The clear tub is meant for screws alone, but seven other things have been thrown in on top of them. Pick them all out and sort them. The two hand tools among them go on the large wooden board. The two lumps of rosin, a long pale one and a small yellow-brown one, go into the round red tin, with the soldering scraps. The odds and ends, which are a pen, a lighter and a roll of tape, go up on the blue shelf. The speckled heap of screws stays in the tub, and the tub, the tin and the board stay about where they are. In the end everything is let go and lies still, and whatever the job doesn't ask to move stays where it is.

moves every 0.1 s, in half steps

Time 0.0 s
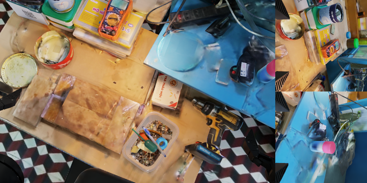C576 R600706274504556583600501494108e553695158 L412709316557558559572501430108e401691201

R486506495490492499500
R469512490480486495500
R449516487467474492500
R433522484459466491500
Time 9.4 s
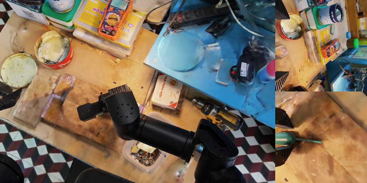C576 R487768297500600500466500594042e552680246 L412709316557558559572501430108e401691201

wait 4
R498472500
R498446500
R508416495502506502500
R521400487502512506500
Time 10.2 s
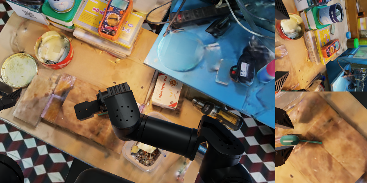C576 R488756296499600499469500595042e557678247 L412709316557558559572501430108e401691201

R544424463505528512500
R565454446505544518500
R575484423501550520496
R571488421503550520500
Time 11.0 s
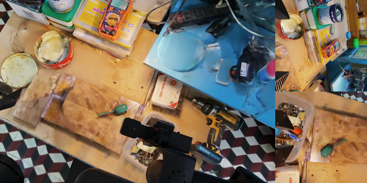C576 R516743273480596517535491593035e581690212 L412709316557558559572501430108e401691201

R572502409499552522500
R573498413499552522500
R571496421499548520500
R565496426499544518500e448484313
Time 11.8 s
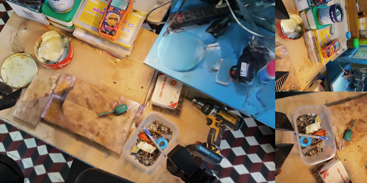C576 R535741252473591530574500567030e571691159 L412709316557558559572501430108e401691201

R500500498e490500493
R500504496
R502504496
hold
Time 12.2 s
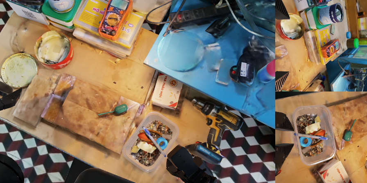C576 R535741252473591530574500567030e569692160 L412709316557558559572501430108e401691201

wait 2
R483508519496502496500
R464516538494506494500
R442516564493506492500e431558615
R436520570491506491500e390554603
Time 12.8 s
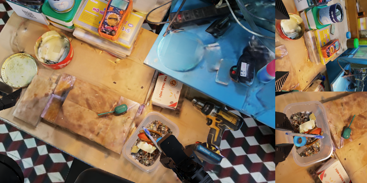C576 R529744259478594527578500563030e563698174 L412709316557558559572501430108e401691201

R433530572489508491494e344540570
R436534570490506493494
R459550541492506499495
R481534519e473500512 Le500500500
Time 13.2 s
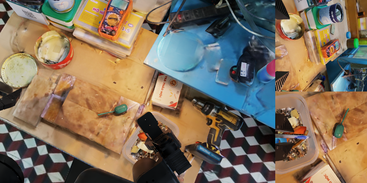C576 R519752270483596522580500560024e542703184 L412709316557558559572501430108e401691201

R493538510e484500499
R491544513
R494530502e502500504 Le500500500
R494526504
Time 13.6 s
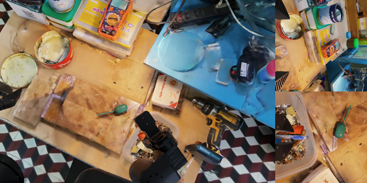C576 R518759272483596522580500560024e540703184 L412709316557558559572501430108e401691201

R498518506e508502507 Le500500500
R498520504
R500512504e506500506 Le500500500
R498518504
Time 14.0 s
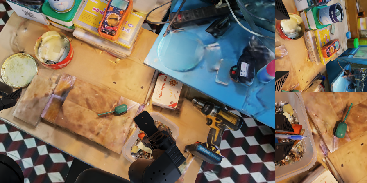C576 R517762273483596522580500560024e541703185 L412709316557558559572501430108e401691201

R500512504
R500504500
hold
hold
hold
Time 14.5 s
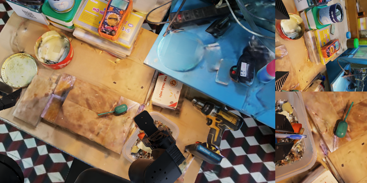C576 R517763273483596522580500560024e541703185 L412709316557558559572501430108e401691201

R498500500500500500476
R498500500500500500476
R500500500500500500484
R502502500500500498491
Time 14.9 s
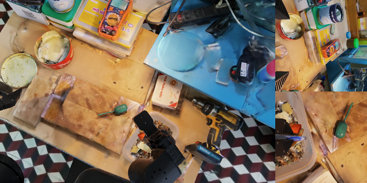C576 R517763273483596522580500560009e541703185 L412709316557558559572501430108e401691201

R502502500500500498491
R500500500500500500491
R500494500504502506491
R500490502511502509491
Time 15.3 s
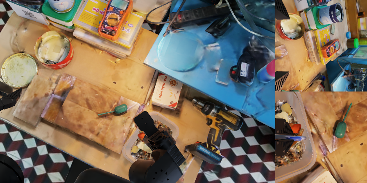C576 R517763273482595524580500560009e540703183 L412709316557558559572501430108e401691201

R502486500515500511491
R502484498515500511492
R502484498515500511492
R502486500515502511492e523490456
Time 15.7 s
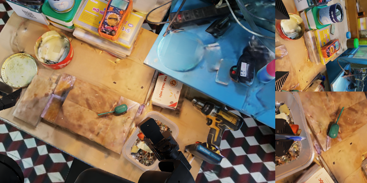C576 R516760274475591533580500560009e540701174 L412709316557558559572501430108e401691201

R500484504515502511492e530492466
R499480510515500509492
R489484519508500505492
R484492525
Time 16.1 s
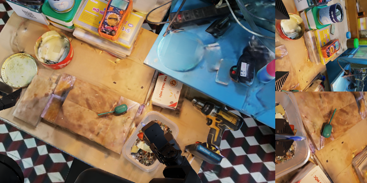C576 R515757276469586541580500560009e543700169 L412709316557558559572501430108e401691201

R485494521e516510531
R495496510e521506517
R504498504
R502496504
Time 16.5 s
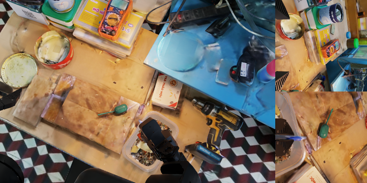C576 R513757278469586541580501560009e545701173 L412709316557558559572501430108e401691201

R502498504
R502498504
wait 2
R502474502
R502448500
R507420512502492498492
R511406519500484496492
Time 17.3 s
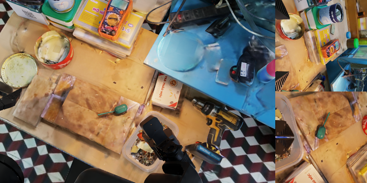C576 R514746277468587538578502562002e552701180 L412709316557558559572501430108e401691201

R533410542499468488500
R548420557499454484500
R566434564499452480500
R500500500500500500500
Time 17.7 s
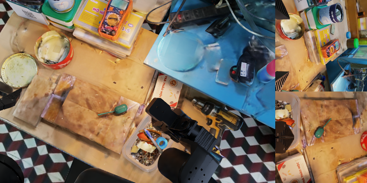C576 R521733285467590528561498579000e573697204 L412709316557558559572501430108e401691201

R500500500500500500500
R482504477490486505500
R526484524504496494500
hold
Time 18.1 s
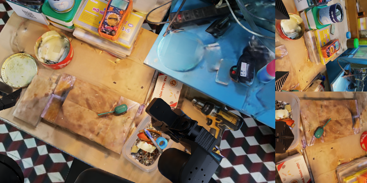C576 R520733284465590525559500581000e573697203 L412709316557558559572501430108e401691201

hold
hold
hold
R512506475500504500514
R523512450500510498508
